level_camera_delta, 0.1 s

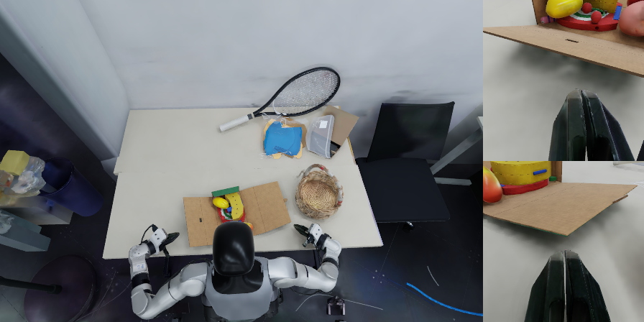R 223 1136 336, -79 18 58, 59 0 81, 0. L -274 1098 293, 71 42 56, 61 2 -79, 0. Camera 1174, -1 86 50, 100 1 0

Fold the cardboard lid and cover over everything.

R500500500500500500500 L500500500
